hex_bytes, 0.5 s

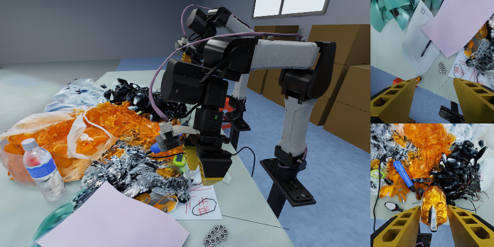R 5 161 822, -56 83 3, -37 -28 89, 47. L 29 267 269, -15 92 -37, -32 31 89, 69. Camera 503, 0 49 87, 100 1 0

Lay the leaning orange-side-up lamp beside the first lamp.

8937DE6B1832912AD49F88D2A385F87239745AE483
